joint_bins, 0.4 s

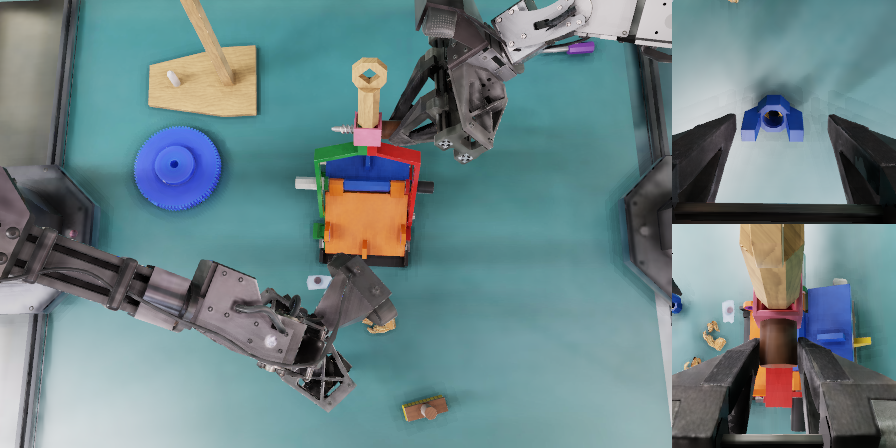R joints -24 -4 30 51 39 -48, 88 -48 194, -21 71 -67, 94 -4 -33, 19. L joints -20 25 14 1 52 -61, -147 68 28, 0 -1 -100, -74 -67 1, 49. Camera -156 -7 792, 22 4 -97, 0 -100 -5

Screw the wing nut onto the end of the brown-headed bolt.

128 128 128 128 128 128 0 128 128 128 128 128 128 172
